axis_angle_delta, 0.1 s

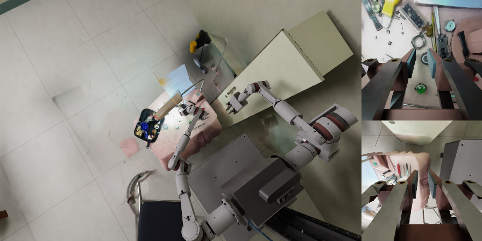R 409 -194 283, 1 9 -100, -100 0 -1, 19. L 623 3 49, 29 0 -96, 5 -100 1, 22. Camera 305 258 1436, 19 -14 -97, -57 -82 0

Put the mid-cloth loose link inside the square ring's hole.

right position: 0.0 0.0 0.0; gripper: 2.0
left position: 0.1 0.2 0.1; rotation: -0.16 -0.55 -0.82 0.7; gripper: 2.1
